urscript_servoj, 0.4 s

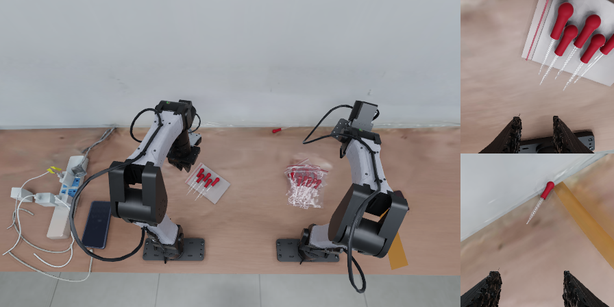R joints -19 83 60 -25 8 13, 366 -375 158, 58 -36 -73, -57 -82 -5, 46. L joints -8 94 77 -83 0 7, 244 190 124, -18 4 -98, -27 -96 1, 26. Camera -105 28 859, 48 1 -88, 1 -100 -1
servoj([-0.3352, 1.4407, 1.0399, -0.4316, 0.1421, 0.2306]) # right
rq_move(130) # right
servoj([-0.1366, 1.6419, 1.3411, -1.4497, -0.0082, 0.1256]) # left
rq_move(186) # left

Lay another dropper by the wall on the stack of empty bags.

servoj([-0.3517, 1.5806, 0.9946, -0.1464, 0.2724, 0.3710]) # right
rq_move(156) # right
servoj([0.0820, 1.5046, 1.2971, -1.4228, -0.0379, 0.2917]) # left
rq_move(189) # left
